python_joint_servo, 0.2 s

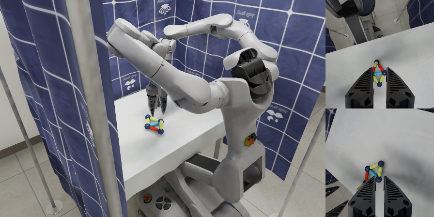R joints 42 -23 -118 -80 165 -63 -33, 456 27 103, -8 27 -96, 47 -84 -27, 30. L joints -73 37 137 -122 -7 -41 -55, 348 111 152, 0 0 -100, 28 96 0, 49. Camera -465 763 889, 63 -53 -56, -65 -76 0
right.servo_j([0.734, -0.393, -2.061, -1.399, 2.887, -1.093, -0.580])
right.gripper.move(0.030)
left.servo_j([-1.266, 0.649, 2.399, -2.123, -0.120, -0.708, -0.952])
left.gripper.move(0.049)

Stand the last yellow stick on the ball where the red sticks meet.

finish()
